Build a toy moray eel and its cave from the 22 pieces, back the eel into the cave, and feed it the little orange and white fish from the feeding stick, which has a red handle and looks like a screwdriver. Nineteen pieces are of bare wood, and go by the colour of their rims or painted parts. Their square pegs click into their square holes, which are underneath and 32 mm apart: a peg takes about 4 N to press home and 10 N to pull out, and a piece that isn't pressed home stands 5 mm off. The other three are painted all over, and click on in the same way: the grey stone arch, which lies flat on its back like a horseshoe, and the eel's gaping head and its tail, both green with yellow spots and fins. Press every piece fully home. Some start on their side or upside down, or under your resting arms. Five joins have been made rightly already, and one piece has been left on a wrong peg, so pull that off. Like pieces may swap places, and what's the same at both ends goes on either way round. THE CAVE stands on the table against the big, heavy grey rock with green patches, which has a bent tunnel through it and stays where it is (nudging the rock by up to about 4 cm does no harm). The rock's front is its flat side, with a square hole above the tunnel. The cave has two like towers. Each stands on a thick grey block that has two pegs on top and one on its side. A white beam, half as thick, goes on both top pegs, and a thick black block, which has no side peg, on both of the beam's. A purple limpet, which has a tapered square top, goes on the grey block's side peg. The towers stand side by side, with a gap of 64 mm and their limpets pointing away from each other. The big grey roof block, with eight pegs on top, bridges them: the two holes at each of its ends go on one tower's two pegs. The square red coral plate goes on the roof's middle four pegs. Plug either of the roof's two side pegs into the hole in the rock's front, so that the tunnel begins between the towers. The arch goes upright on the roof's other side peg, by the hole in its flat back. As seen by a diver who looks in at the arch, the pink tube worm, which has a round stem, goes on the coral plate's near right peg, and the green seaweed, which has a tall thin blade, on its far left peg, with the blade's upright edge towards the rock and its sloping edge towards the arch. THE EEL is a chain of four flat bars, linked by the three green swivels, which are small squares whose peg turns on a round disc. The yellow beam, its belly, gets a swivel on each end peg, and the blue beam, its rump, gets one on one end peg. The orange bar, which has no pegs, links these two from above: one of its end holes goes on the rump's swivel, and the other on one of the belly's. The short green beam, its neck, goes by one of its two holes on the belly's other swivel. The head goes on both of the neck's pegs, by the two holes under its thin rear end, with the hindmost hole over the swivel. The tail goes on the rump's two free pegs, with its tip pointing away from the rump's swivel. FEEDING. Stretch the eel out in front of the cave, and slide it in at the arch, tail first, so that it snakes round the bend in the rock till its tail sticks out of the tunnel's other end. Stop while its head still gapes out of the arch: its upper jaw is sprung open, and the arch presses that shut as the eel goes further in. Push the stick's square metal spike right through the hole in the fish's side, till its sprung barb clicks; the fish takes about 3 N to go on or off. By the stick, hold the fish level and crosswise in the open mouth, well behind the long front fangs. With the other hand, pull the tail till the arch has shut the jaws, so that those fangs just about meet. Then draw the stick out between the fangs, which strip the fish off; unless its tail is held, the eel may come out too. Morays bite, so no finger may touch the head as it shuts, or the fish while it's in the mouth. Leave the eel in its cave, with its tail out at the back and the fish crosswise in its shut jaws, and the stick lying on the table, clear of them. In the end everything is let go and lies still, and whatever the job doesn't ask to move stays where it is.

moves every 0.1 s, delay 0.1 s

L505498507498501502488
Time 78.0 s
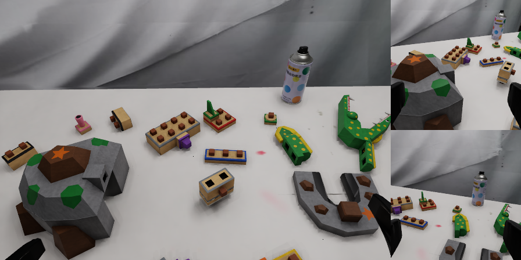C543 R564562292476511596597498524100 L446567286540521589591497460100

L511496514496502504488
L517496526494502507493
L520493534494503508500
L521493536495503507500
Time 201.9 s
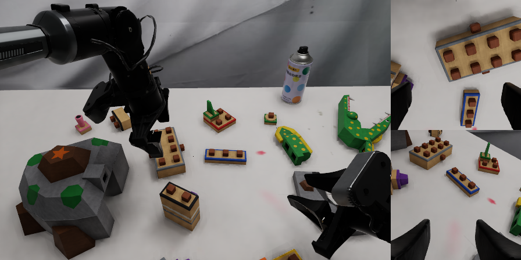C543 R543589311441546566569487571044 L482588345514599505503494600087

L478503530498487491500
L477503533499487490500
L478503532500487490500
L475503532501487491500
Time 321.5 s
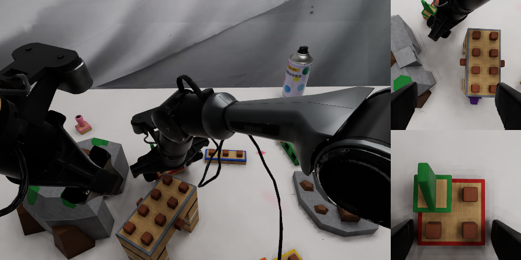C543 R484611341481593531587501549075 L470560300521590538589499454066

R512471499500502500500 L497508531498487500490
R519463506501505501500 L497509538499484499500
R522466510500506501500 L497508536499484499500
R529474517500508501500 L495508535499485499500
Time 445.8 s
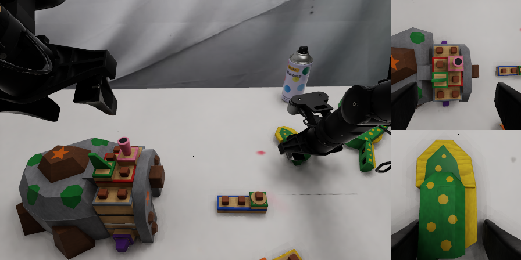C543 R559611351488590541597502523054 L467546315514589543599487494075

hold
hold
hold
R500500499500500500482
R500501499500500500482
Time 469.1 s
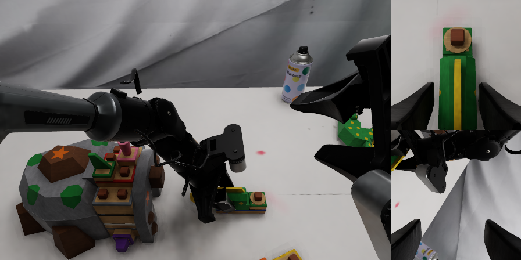C543 R533544299452551571452417528061 L516606319554584501498503400043

hold
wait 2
L494493500
L489485501
R495509500496500500494 L483475499
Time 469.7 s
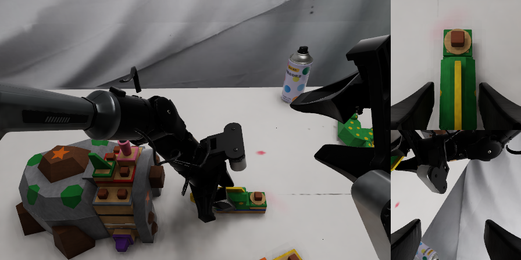C543 R533544299452551571452417528061 L516604319555584501497503400043

R491518499491500499494 L476470500
R485528497486501499500 L472469498
R482536496482502498500 L470469496499498500500
R484533496484502498500 L475476495
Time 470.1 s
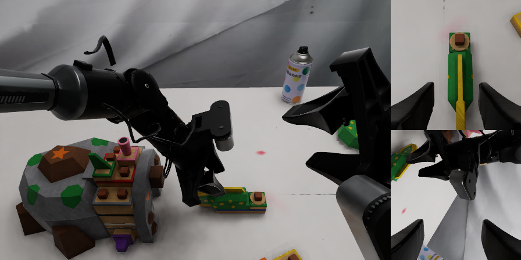C543 R531549299453557567451420534056 L510593319556583502497504400043

R485530496484503498500 L474477493499497499500
R485529495484503498500 L471477491499496499500
R485528494484504498500 L467475490499496499500
R489519496489503499500 L477484493499497499500
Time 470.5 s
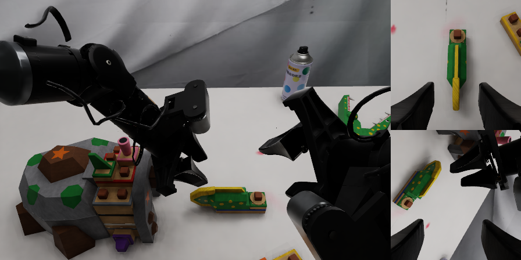C543 R526560297457570557449429549056 L502582318557582505500505400043

R489518495489503498500 L477485491499497499500
R488518495488504498500 L473483489500496499500
R486523493485505497500 L468479487500495498500
R490517495489504498500 L477485490500496499500
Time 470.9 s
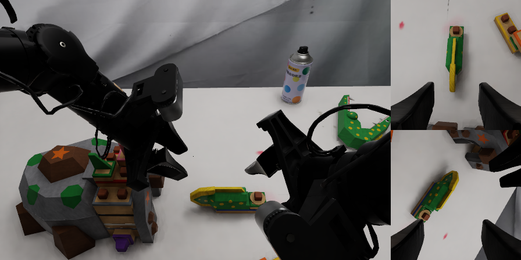C543 R523568295463580547448440560056 L493573315559580509505507400043

R490516493489504498500 L477487488500496499500
R489517492488505497500 L473486485500496499500
R488521491486505496500 L467482483500495498500
R491516493489504497500 L476488488499496499500
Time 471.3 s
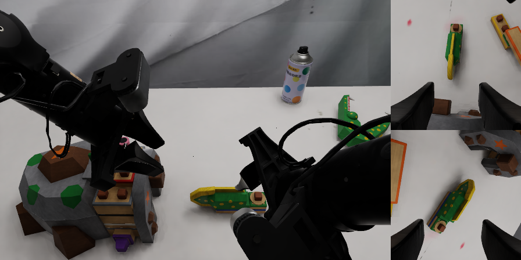C543 R520574293468587539448450569056 L485566311561578513510509401043

R491515492489505497500 L477490485500496499500
R490516490488505496500 L474490481500495499500
R489519488487506495500 L469488477500494499500
R488522484484508493500 L468490475500493498500
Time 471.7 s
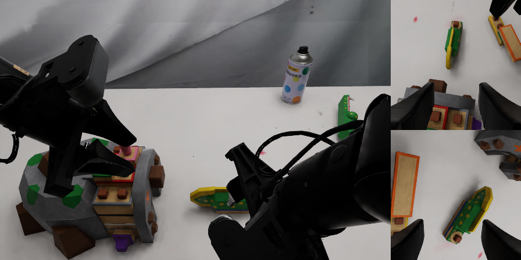C543 R517580290475592530449461577056 L477560305561577518515511402043

R487524482482509492500 L469493473500493498500
R490517486486507494500 L479499481500495499500
R490516484486507493500 L487503486499496500500
R490515482485507492500 L491506490499496500500
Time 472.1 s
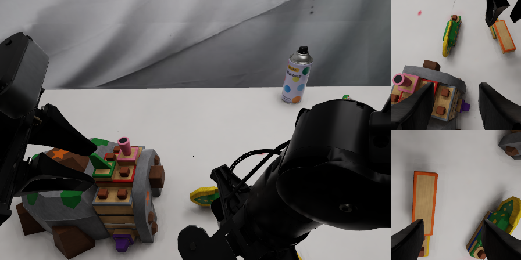C543 R515585286484597518453476585056 L470557299561576523521512403043

R491512484487506493500 L492507493499497500500
R493511485489505493500 L495506497
R494511486491504494500 L497506499
R494510487491504494500 L498505500
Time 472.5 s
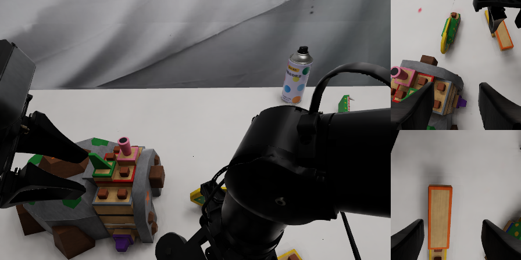C543 R512590281493600506457491590056 L468557296561576524523513403043

R495509489492504495500 L498505500
R496507491493503496500 L499505500
R497507494496502498500 L499504499
R497508496497501499500 L500503500
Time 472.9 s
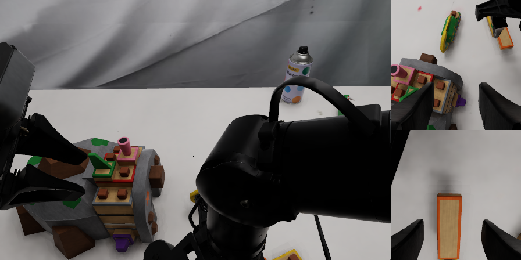C543 R511592279497600501460498591056 L467558296560576524523512403043

R497509498
R498509498
R498507498
R499506498
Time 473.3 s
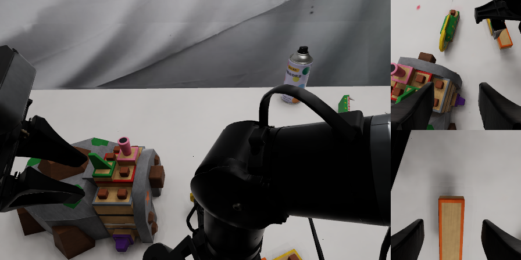C543 R511594278498600499460500592056 L467558296560576524523512403043

R499505498
R500504498
R500504498
R500504498
R500503498
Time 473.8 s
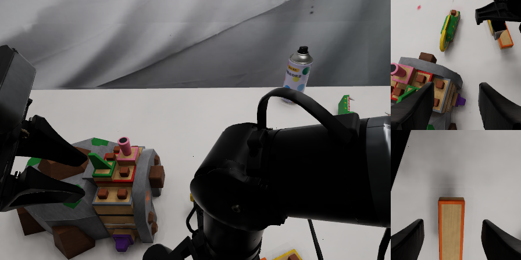C543 R510594278498600499460500592056 L467558296560576524523512403043

R500502499
hold
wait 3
R500508500
R500514500
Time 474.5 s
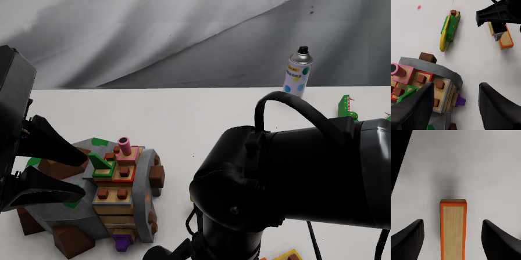C543 R510595277498600498461501592056 L467558296560576524523512404043

R500513501
R499512501
R499510501
R499510501
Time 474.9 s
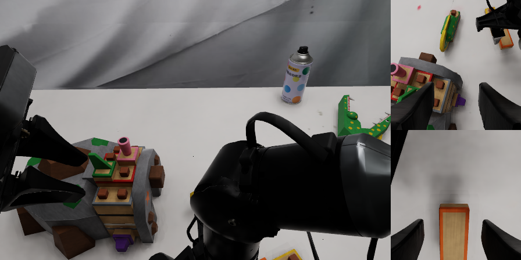C543 R510599277498600498460501592056 L467558296560576524523512404043

R499509501
R500508501
R500508501
R500508501
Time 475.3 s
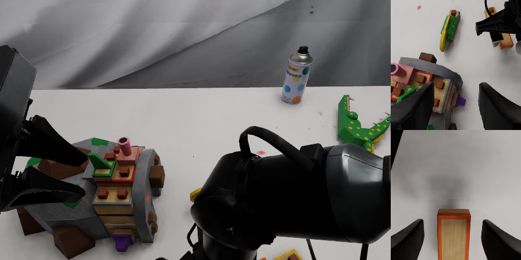C543 R510603277498600498460501592056 L467558296560576524523512404043

R500505501501500500490
R500502501501500500490
R500501501500500500495
hold
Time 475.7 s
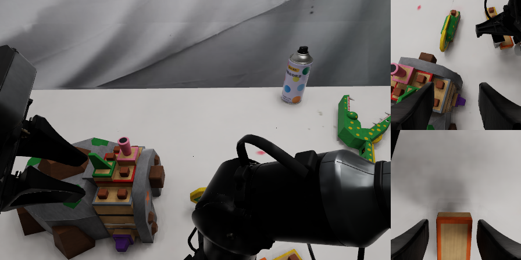C543 R510604277498600498460501592046 L467558296560576524523512404043

hold
hold
R500499501501500500492
R500499501501500500492
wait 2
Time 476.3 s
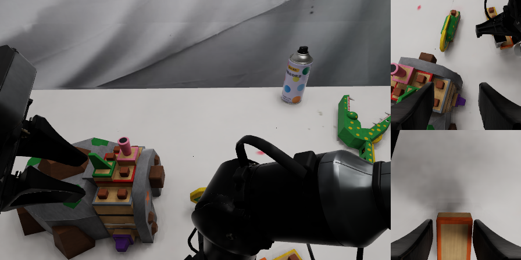C543 R510604277498600498460501592038 L467558296560576524523512404043

hold
hold
R500499500500500500481
R500500500500500500481
R500500500500500500489
